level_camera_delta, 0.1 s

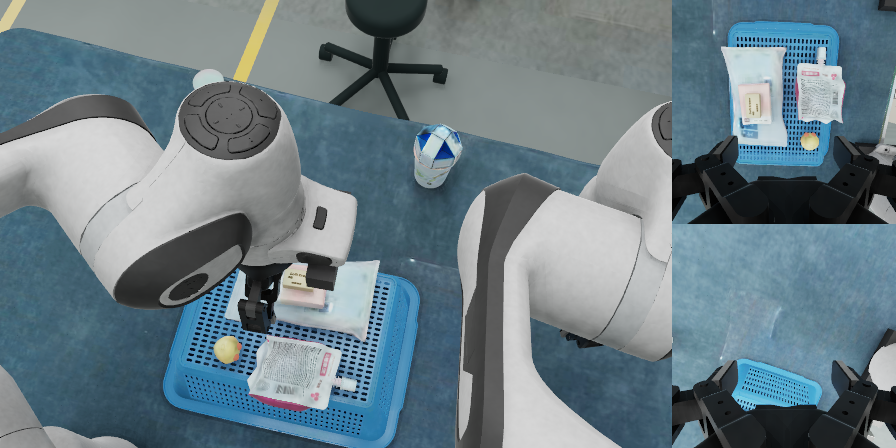R 249 732 251, 0 100 0, 12 0 -99, 82. L -68 731 267, 2 100 1, -19 1 -98, 85. Camera 1033, 0 91 42, 100 0 0

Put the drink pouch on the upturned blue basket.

R500500500 L490496500499503501500
